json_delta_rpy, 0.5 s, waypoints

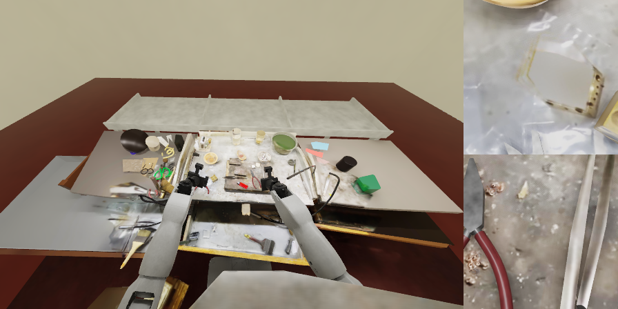R 564 -149 357, 69 13 -72, 18 -98 0, 34. L 588 260 369, 71 -16 -68, -31 -95 -10, 83. Base. Camera 160 60 1114, 63 0 -77, 0 -100 0

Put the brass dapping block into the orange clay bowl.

{"right": {"position": {"x": -40.3, "y": -38.3, "z": 7.5}, "rotation": {"roll": 0.7, "pitch": -1.4, "yaw": 0.8}, "grip": 0.39}, "left": {"position": {"x": -3.9, "y": -10.3, "z": -5.4}, "rotation": {"roll": -0.9, "pitch": 2.2, "yaw": -8.3}, "grip": 0.91}, "base": {"forward": -0.1, "left": 0.0, "turn_left": 0.0}}
